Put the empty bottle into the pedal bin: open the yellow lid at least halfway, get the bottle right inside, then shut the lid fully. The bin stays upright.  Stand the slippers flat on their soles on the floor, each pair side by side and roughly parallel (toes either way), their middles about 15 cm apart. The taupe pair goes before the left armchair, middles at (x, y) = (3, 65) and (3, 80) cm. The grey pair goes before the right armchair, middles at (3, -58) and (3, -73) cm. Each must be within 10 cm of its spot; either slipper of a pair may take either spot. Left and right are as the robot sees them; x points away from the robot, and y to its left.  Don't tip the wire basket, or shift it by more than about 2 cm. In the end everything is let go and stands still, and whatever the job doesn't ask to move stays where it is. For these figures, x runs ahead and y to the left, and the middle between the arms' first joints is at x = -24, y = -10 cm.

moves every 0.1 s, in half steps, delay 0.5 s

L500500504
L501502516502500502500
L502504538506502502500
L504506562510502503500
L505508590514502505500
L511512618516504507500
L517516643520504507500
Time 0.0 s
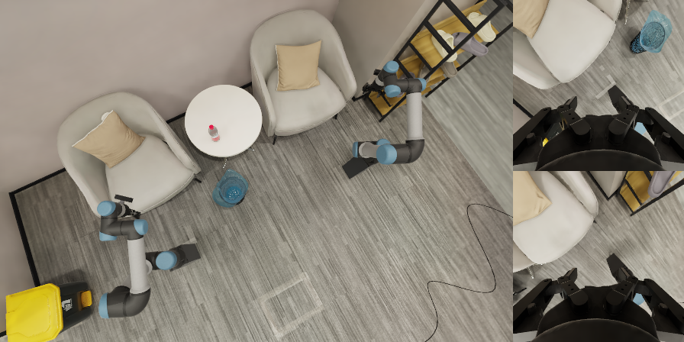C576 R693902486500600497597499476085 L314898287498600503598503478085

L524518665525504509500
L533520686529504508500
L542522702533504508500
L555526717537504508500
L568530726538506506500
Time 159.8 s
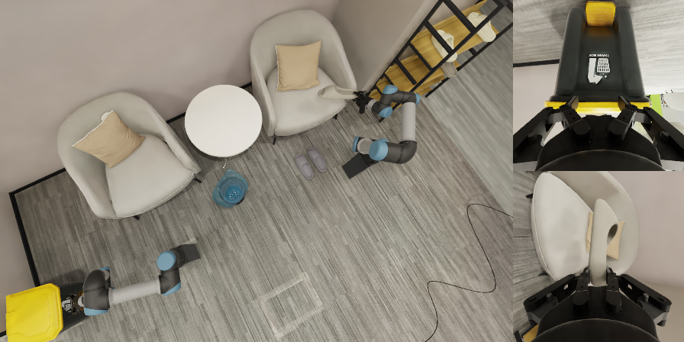C576 R672924499452552570483416551027 L165999132413542474529500404081

R399502392488458509490
R429500420492470506490
R455500449494480504490
R474498471496490502490
R487498487
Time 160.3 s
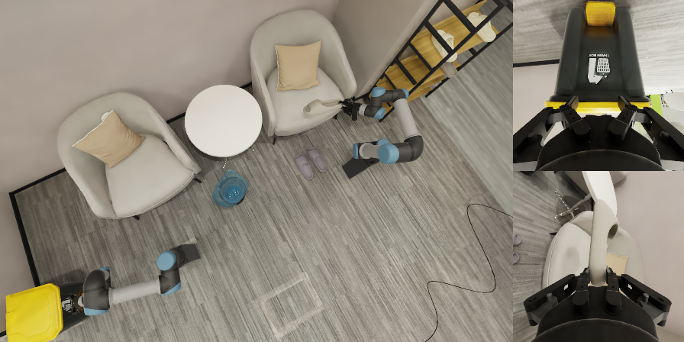C576 R645926480429552547474418551027 L165999132413542474529500404081

R494498494
hold
hold
hold
hold
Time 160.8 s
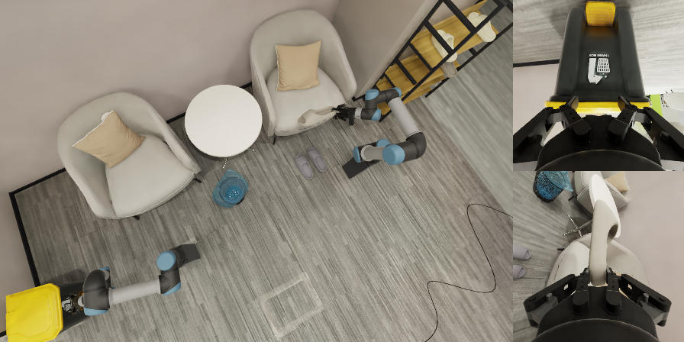C576 R635926469421551533469419550027 L165999132413542474529500404081

R494496504502498502490
R477494511504494502490
R449488521508486504490
R412484531512478505490
R368482538517468509490
R320484539521460513490
R269494528523452517490
R220506507525446521490
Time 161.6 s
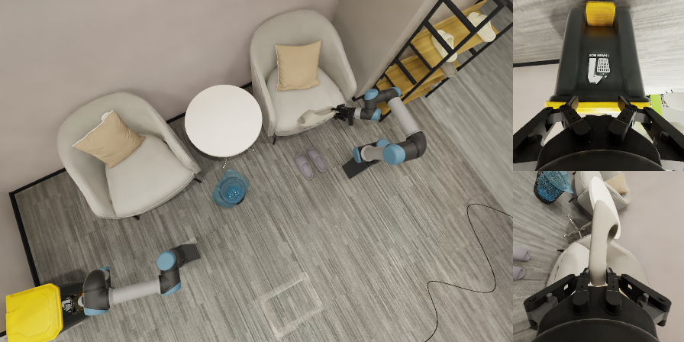C576 R633926469420551532468419550027 L165999132413542474529500404081

R269510496521456517490
R237526466521452519490
R207546425521448523490
R261542430515458519490
R225562384515452523490
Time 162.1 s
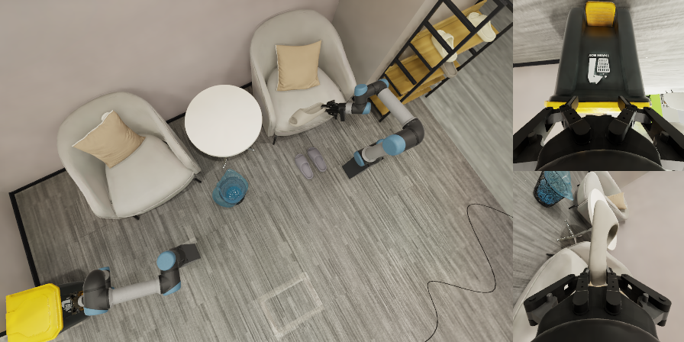C576 R612923474413544522465414536027 L165999132413542474529500404081

R298550404511466517490
R261572352511458521490
R321558380509468515490
R283582323509460521490
R337566357507468518490
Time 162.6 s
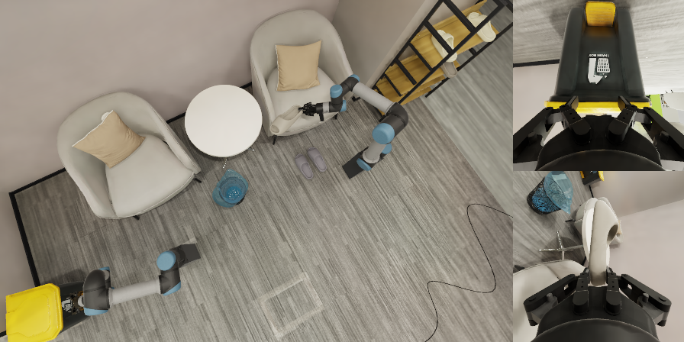C576 R572927469406533503468407518027 L165999132413542474529500404081

R307592295507460522490
R356574338505470518490
R336598277505462522490
R379576325505472516490
R368598271505466520490
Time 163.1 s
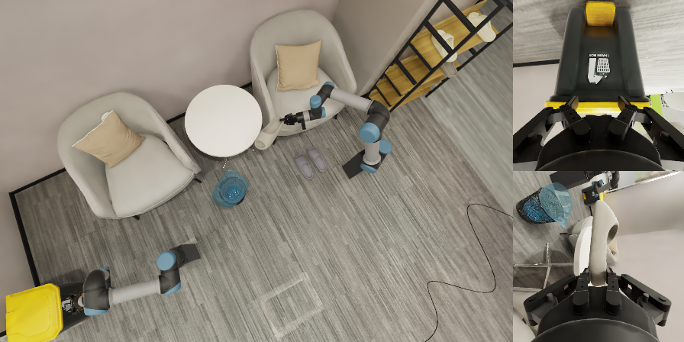C576 R539936450404524485475403507027 L165999132413542474529500404081

R405576323503474514490
R401594278503470518490
R409606253501466520490
R430586298501474516490
R441590291501474516490
